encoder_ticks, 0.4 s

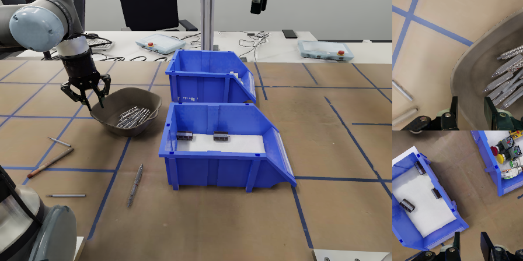R joints 103 -85 80 -86 -90 -47, 492 -126 382, 1 0 -100, 86 -50 1, 28. L joints -79 -98 -119 -53 90 -14, 488 334 105, 0 0 -100, 43 -90 0, 34. Camera -68 -18 508, 74 5 -67, 5 -100 -2
3220,1083,2953,1074,1025,1518,28,1150,935,693,1448,3072,1883,34

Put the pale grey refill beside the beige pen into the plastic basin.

3220,1083,2953,1074,1025,1518,28,1331,1041,579,1460,3072,1595,34
